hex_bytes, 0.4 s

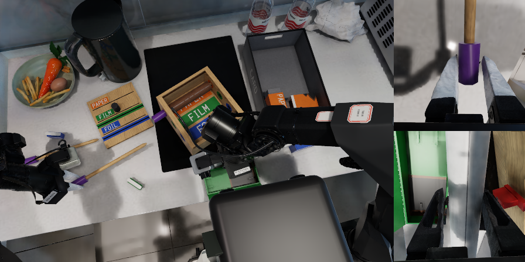R 72 636 125, -19 98 4, -32 -10 94, 30. L -320 681 66, 40 92 0, 51 -23 -83, 20. Camera 743, 0 96 29, 100 0 0

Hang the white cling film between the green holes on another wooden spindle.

864A0B70F6EF84B6D8FFFA2A8568AD7A7817741FFF
